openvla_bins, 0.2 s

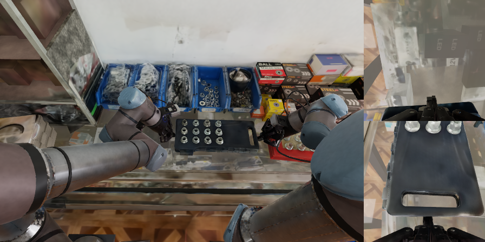R 342 77 807, -42 41 81, 4 -88 47, 0. L -41 61 812, 39 44 81, 4 -89 46, 0. Camera 759, 1 -54 -84

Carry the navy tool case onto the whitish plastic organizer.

124 131 122 128 128 128 1 124 132 122 128 128 128 0
